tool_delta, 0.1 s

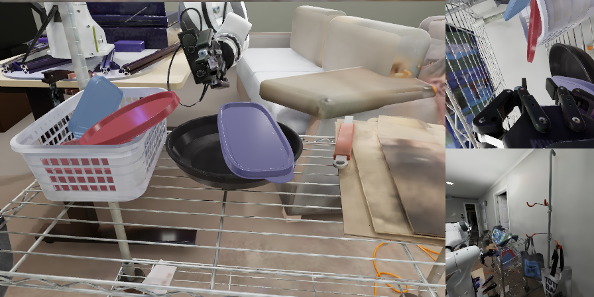R -36 148 590, -24 5 -97, 31 95 -3, 37. Camera 285, 0 49 87, 100 -1 0

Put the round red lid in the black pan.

R518493528496499507499
